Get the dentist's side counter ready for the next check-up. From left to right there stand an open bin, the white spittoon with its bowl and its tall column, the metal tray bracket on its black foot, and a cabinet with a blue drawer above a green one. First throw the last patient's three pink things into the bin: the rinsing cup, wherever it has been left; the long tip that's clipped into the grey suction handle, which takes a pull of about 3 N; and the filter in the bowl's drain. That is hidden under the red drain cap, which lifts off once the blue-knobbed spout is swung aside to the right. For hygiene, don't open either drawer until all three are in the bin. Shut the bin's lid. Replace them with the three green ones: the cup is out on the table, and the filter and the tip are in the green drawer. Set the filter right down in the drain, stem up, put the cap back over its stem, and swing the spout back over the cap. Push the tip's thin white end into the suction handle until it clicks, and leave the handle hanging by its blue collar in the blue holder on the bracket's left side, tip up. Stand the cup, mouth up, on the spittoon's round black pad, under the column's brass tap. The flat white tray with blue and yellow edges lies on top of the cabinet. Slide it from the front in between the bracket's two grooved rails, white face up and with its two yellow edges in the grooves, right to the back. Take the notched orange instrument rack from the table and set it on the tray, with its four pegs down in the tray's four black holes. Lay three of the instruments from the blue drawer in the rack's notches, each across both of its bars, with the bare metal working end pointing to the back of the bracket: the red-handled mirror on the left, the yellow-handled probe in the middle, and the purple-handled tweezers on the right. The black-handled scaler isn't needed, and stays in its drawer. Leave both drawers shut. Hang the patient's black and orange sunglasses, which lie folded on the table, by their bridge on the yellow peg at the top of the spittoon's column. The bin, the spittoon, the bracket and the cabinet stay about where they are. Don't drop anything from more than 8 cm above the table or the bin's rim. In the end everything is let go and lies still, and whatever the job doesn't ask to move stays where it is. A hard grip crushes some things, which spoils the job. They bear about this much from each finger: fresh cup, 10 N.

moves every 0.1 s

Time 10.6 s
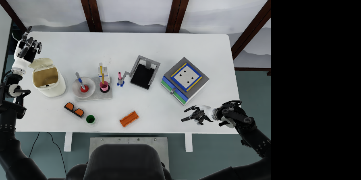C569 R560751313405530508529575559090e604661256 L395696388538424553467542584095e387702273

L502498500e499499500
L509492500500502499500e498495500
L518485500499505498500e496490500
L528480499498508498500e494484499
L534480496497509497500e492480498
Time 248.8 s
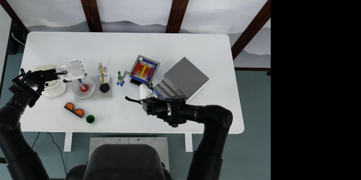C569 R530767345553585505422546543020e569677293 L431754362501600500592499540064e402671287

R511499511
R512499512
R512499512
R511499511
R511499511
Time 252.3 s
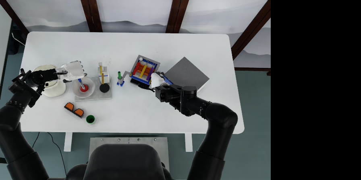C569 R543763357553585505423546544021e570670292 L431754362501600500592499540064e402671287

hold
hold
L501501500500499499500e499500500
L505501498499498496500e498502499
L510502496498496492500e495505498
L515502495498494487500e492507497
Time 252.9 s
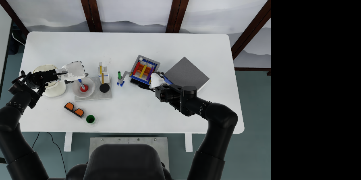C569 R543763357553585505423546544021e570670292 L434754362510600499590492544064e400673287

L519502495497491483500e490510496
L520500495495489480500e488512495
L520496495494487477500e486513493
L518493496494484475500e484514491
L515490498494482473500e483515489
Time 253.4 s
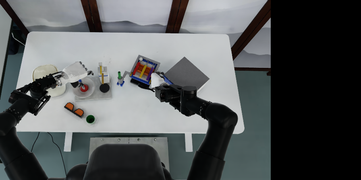C569 R543763357553585505423546544021e570670292 L445752360549587498567464565064e394679283

L510486501493480471500e482516487
L503483503491479470500e482517485
L496481505490477469500e481516482
L487480506490476470500e481515480
L479480506489475470500e481514478
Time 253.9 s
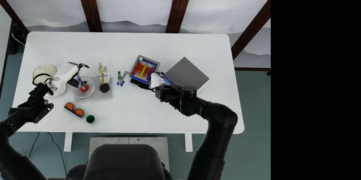C569 R543763357553585505423546544021e570671292 L444743362586549515510455589064e385687275

L472481506489474469500e482512476
L466483504488475470500e483510475
L462486501487476471500e483508474
L459487498488476471500e484506473
L459489494488478472500e486503473
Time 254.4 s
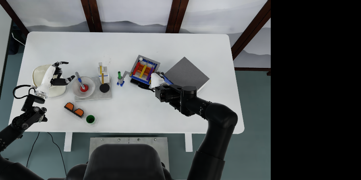C569 R543763357553585505422546544021e570671292 L425735363587507550451487586064e376692262

L461491491487480473500e487500472
L464492489487481474500e488498473
L469493486488483475500e490496474
L474493484489486477500e491494475
L480493482489488479500e492492476
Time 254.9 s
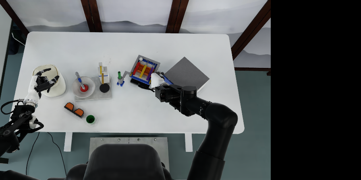C569 R543763357553585505422546544021e570671292 L409731357564485575432534565064e371690249

L486493481489490479500e494490478
L492493482490492481500e495489481
L497494482490494483500e496488483
L502494482490496485500e497488485
L505494482491497486500e498488487
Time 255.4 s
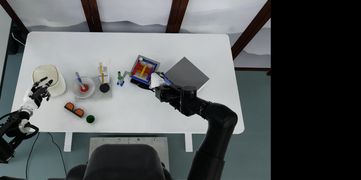C569 R543763357553585505422546544021e570671292 L407728347549482585442566547064e369685240

L508494484492498487500e499488489
L510495485493499489500e499489491
L511496487494500491500e500490493
L510497488494500493500e500492494
L509497490495500494500e500493496
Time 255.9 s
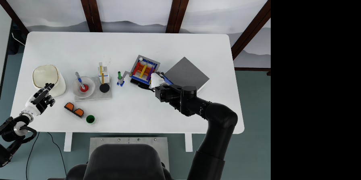C569 R543763357553585505422546544021e570671292 L412726340544484588454581537064e369680237

L507498493497501496500e500495497
L504499496e500497499
L502500498e500499499
hold
hold
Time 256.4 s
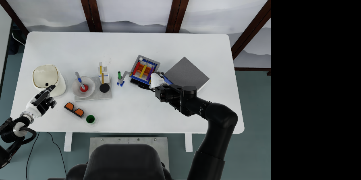C569 R543763357553585505423546544021e570671292 L413726339544485588456582536064e369680236

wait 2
L501503500498499498500e500502500
L502512498495497492500e500508501
L506525494490496485500e499517500
L509537490486494478500e500526500
L514543487483491472500e501533499
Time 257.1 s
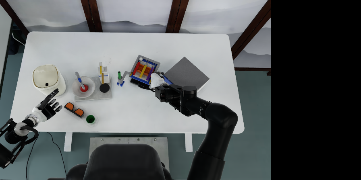C569 R543763357553585505423546544021e570671292 L416737336534490594477596519064e369687235

L521548483479490467500e504538497
L527549480477489463500e507542494
L531547478477487459500e511545490
L534542476476486457500e515546486
L535535477477485456500e519545483
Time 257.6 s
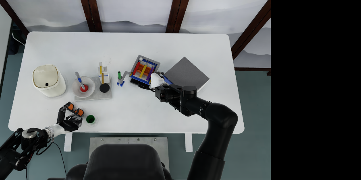C569 R543763357553585505423546544021e570671292 L431760325513515598547586481064e374708231

L534528480478483456500e522542481
L531522482479482457500e525538479
L525516486482483459500e526533478
L519513489484483463500e527528479
L513511492487484468500e525523481
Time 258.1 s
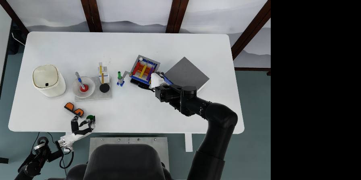C569 R543763357553585505423546544021e570671292 L444768318504542591596523485064e386725221

L509508494490486474500e522517484
L504506497492489481500e517512488
L502503499495494489500e510507493
L501501499498498496500e504503497
hold
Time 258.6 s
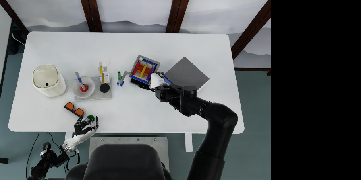C569 R543763357553585505422546544021e570671292 L446771316504550586600499496064e392730217

hold
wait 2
L500509500500500500506
L501517501500500500506
L502522500
L502521500e500503512
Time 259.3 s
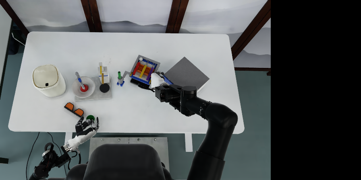C569 R543763357553585505423546544021e570671292 L446777316504550587600499496065e394732218

L501517500e497501512
L500514500
L500508500
L501504500
L501501500501500500468
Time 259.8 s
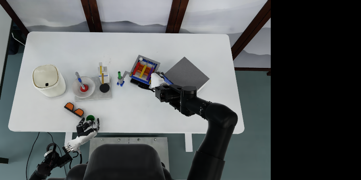C569 R543763357553585505423546544021e570671292 L446782316504550587600499496059e394732221

L501500500500500500468
L501500499500500500485
hold
hold
hold
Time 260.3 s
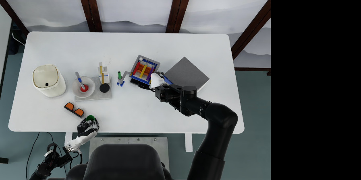C569 R543763357553585505423546544021e570671292 L446782316503550587600499497038e393732221

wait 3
L500489500
L500477500e487488498
L499471501e484485498
L500473500
L500484500
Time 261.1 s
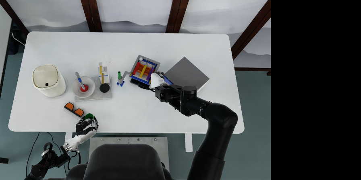C569 R543763357553585505422546544021e570671292 L447771316504550587600499496038e389728220

L499494501
hold
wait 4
L500499502e500501501
L501499508501497500500e502503504
L503497517503494500500e506508509
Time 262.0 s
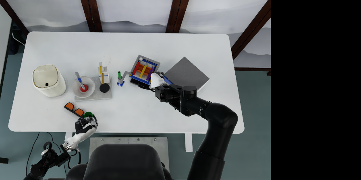C569 R543763357553585505422546544021e570671292 L446770319500549587600500500038e389728221

L508497523503491499500e509512513
L510495528503489498500e512514518
L513494530503488498500e514515522
L514494532503487499500e517516525
L517493531502487499500e520515528
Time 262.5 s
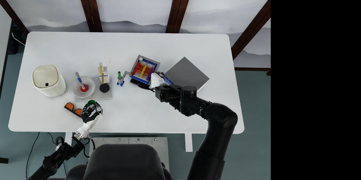C569 R543763357553585505422546544021e570671292 L449768334480544587597498523038e396735231

L519492529500487498500e521514530
L522492525500487498500e522511532
L523492521499488498500e523509532
L525492516498490499500e523506531
L524491512498491499500e523504529
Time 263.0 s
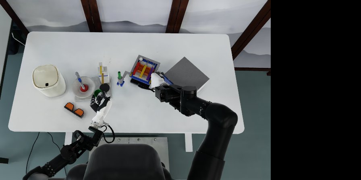C569 R543763357553585505422546544021e570671292 L458764345461547579589497546038e406740246

L523492508498492499500e521502527
L521492505498493500500e519500524
L518493503498495500500e517499519
L514495501499497500500e512499513
L509497500e507499508
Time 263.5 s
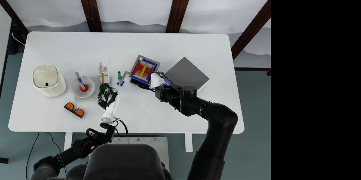C569 R543763357553585505422546544021e570671292 L465761347452549573583499555038e414740256

L506499500e503500504
L503500500
L502500500
L502499500
L502499500
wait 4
L500507501
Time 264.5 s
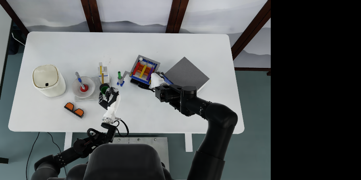C569 R543763357553585505422546544021e570671292 L466761348453549573583499555038e415739257

L500515501500500502500
L497512507
L495504513
L493498518
L492499518
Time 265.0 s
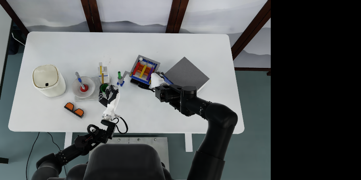C569 R543763357553585505422546544021e570671292 L465765353452549573584500555038e416739258

L492499517
L492499517
L495502510
L497505504
L500505500
